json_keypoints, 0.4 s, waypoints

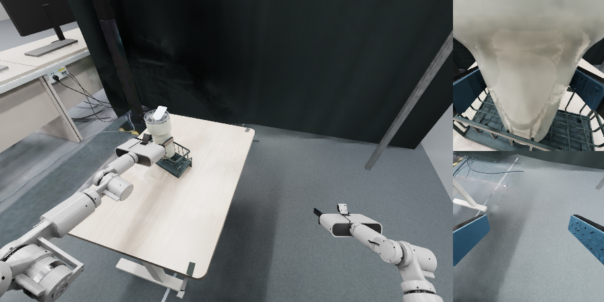R 523 -412 -21, 76 2 -65, 1 -100 -2, 94. L 783 278 148, 91 -35 -22, -36 -93 2, 82. Base. Camera 59 -1 745, 73 0 -68, 0 -100 0
{"right": {"points": [432.3, -413.8, 57.8, 522.9, -354.8, -19.5, 523.5, -468.8, -21.7]}, "left": {"points": [674.2, 320.4, 174.4, 765.2, 230.8, 148.5, 801.4, 325.8, 146.5]}, "base": [0.0, 0.0, 0.000]}

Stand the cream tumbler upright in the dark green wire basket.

{"right": {"points": [432.4, -413.8, 57.8, 522.9, -354.8, -19.4, 523.5, -468.8, -21.7]}, "left": {"points": [674.0, 320.5, 170.7, 772.2, 249.7, 144.5, 794.0, 307.1, 143.3]}}
